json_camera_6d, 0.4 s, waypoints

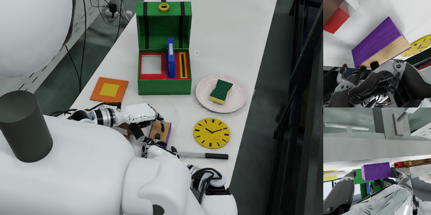R -13 130 1076, -11 -43 90, -99 -4 -14, 83, tips 10 81 189, 10 185 201, -6 116 148, -24 121 145, -43 126 152. L -14 87 1074, 62 73 29, 73 -67 12, 37, tips 36 100 188, 39 167 197, 43 120 148, 60 122 142, 74 130 132. Camera 938, 0 -63 -77
{"right": {"position": [-0.013, 0.130, 1.076], "rotation": [-0.092, 0.903, 0.420, -0.990, -0.037, -0.137], "gripper": 0.083, "thumb": [0.010, 0.081, 0.189], "index": [0.010, 0.185, 0.201], "middle": [-0.006, 0.116, 0.148], "ring": [-0.024, 0.121, 0.145], "little": [-0.043, 0.126, 0.152]}, "left": {"position": [-0.014, 0.087, 1.074], "rotation": [-0.279, -0.142, 0.950, 0.735, -0.668, 0.116], "gripper": 0.037, "thumb": [0.036, 0.100, 0.188], "index": [0.039, 0.167, 0.197], "middle": [0.043, 0.120, 0.148], "ring": [0.060, 0.122, 0.142], "little": [0.074, 0.130, 0.132]}}

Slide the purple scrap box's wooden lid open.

{"right": {"position": [-0.016, 0.123, 1.086], "rotation": [-0.096, 0.903, 0.419, -0.989, -0.037, -0.146], "gripper": 0.081, "thumb": [0.010, 0.081, 0.189], "index": [0.010, 0.185, 0.201], "middle": [-0.006, 0.116, 0.148], "ring": [-0.024, 0.121, 0.145], "little": [-0.043, 0.126, 0.152]}, "left": {"position": [-0.013, 0.095, 1.078], "rotation": [-0.290, -0.143, 0.946, 0.735, -0.667, 0.124], "gripper": 0.036, "thumb": [0.036, 0.099, 0.188], "index": [0.039, 0.168, 0.197], "middle": [0.043, 0.120, 0.148], "ring": [0.060, 0.122, 0.142], "little": [0.074, 0.130, 0.132]}}
